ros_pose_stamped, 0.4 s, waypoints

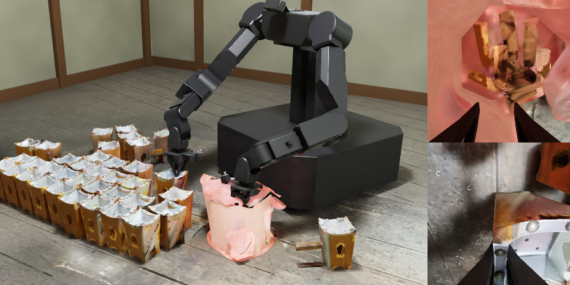R 503 -51 146, 9 2 -100, 92 39 9, 11. L 439 281 115, 14 6 -99, -95 -27 -15, 42. Camera 1383 1485 916, -53 -78 -34, -83 56 0
right_pose: {position: {x: 0.5032, y: -0.0513, z: 0.1461}, orientation: {x: 0.553, y: 0.832, z: 0.034, w: 0.034}}
right_gripper: {position: 0.0113}
left_pose: {position: {x: 0.4389, y: 0.2808, z: 0.1146}, orientation: {x: -0.796, y: 0.601, z: -0.035, w: 0.067}}
left_gripper: {position: 0.0416}

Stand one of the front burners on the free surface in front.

right_pose: {position: {x: 0.5047, y: -0.0463, z: 0.1545}, orientation: {x: 0.551, y: 0.833, z: 0.043, w: 0.033}}
right_gripper: {position: 0.0000}
left_pose: {position: {x: 0.4415, y: 0.2682, z: 0.1124}, orientation: {x: -0.794, y: 0.604, z: -0.039, w: 0.059}}
left_gripper: {position: 0.0418}
